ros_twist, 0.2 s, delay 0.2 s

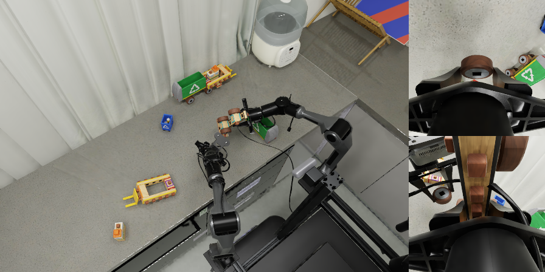R 385 -50 232, 47 84 -28, 85 -34 39, 31. L 369 90 139, 48 -43 -76, 87 34 36, 51. Camera -135 486 1302, 43 -30 -85, -58 -81 0

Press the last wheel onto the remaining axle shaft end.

right_twist: {linear: {x: 0.000, y: 0.000, z: 0.000}, angular: {x: 0.00, y: 0.00, z: 0.00}}
right_gripper: {position: 0.000}
left_twist: {linear: {x: -0.060, y: -0.016, z: 0.062}, angular: {x: 0.14, y: -0.61, z: -0.32}}
left_gripper: {position: 0.010}
